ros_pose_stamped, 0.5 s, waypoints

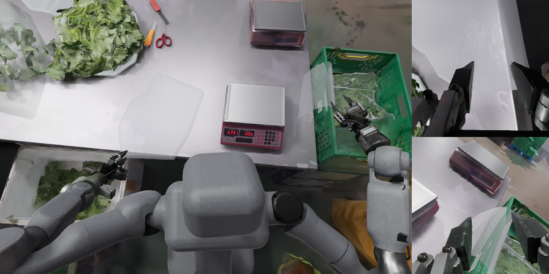R 389 -499 308, 92 8 -39, 31 -76 57, 44. L 263 391 61, 69 -28 -67, -60 29 -74, 39. Camera -13 37 1075, 33 -2 -94, -4 -100 1
right_pose: {position: {x: 0.3890, y: -0.4992, z: 0.3079}, orientation: {x: 0.776, y: 0.306, z: 0.529, w: 0.157}}
right_gripper: {position: 0.0444}
left_pose: {position: {x: 0.2629, y: 0.3908, z: 0.0611}, orientation: {x: -0.494, y: 0.769, z: -0.332, w: 0.233}}
left_gripper: {position: 0.0389}

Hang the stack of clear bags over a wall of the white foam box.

right_pose: {position: {x: 0.3890, y: -0.4991, z: 0.3078}, orientation: {x: 0.776, y: 0.306, z: 0.529, w: 0.157}}
right_gripper: {position: 0.0450}
left_pose: {position: {x: 0.2279, y: 0.3553, z: 0.0320}, orientation: {x: -0.543, y: 0.659, z: -0.391, w: 0.345}}
left_gripper: {position: 0.0400}
